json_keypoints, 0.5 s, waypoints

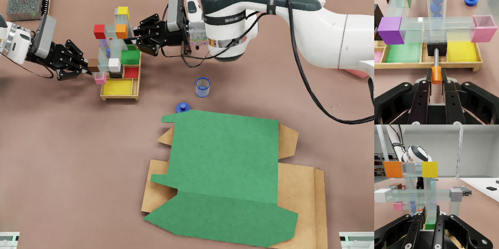R 595 150 131, 3 98 -19, 100 -3 -2, 24. L 539 278 53, -1 -79 -61, -100 2 0, 16. Camera 20 -6 834, 40 -1 -92, -1 -100 1
{"right": {"points": [592.2, 32.5, 153.5, 573.2, 151.0, 131.4, 617.6, 149.6, 130.4]}, "left": {"points": [540.2, 373.0, 126.5, 520.7, 278.5, 53.0, 556.4, 277.8, 53.0]}}

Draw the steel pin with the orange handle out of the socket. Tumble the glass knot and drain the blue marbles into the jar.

{"right": {"points": [593.7, 34.8, 143.3, 587.4, 152.6, 119.0, 607.4, 151.9, 118.8]}, "left": {"points": [539.9, 371.0, 126.5, 528.3, 276.3, 53.0, 548.8, 276.0, 53.0]}}
